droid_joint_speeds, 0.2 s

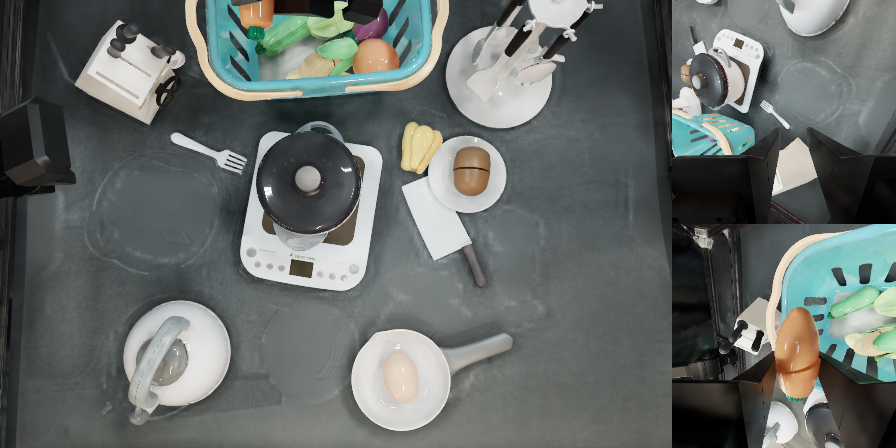R joints -24 129 131 -58 -9 71, 178 72 188, 5 57 -82, 3 -82 -57, 31. L joints 5 50 57 -72 0 83, 11 270 183, 2 -42 -91, -17 89 -42, 25. Camera -110 9 706, 12 -1 -99, -6 -100 0

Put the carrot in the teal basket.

[0.01, 0.17, -0.04, 0.03, 0.02, 0.00, 0.69, 0.00, 0.00, 0.00, 0.00, 0.00, 0.00, 0.71]
